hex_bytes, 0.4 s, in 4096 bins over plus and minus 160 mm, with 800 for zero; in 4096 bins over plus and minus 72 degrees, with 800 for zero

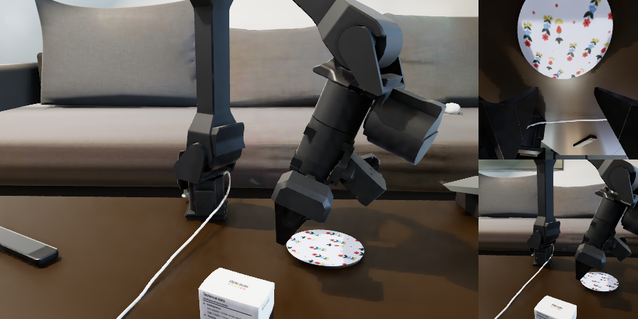R 62 222 487, -34 93 12, -28 2 -96, 75. Camera 259, 0 27 96, 100 1 0

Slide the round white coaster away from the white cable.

7E97F086A800801800444
